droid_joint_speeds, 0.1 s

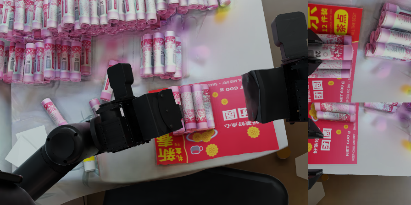R joints -42 -75 75 -120 -115 37 -36, 328 -237 130, 22 24 -95, 19 -96 -20, 50. L joints 2 26 -46 -113 94 23 63, 297 -16 60, 33 -34 -88, 18 -90 41, 24. Camera 141 -197 852, 22 28 -94, 6 -96 -27

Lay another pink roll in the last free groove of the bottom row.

[0.00, 0.00, 0.00, 0.00, 0.00, 0.00, 0.00, 0.53, 0.02, 0.00, -0.01, -0.01, 0.00, -0.01, 0.01, 0.88]
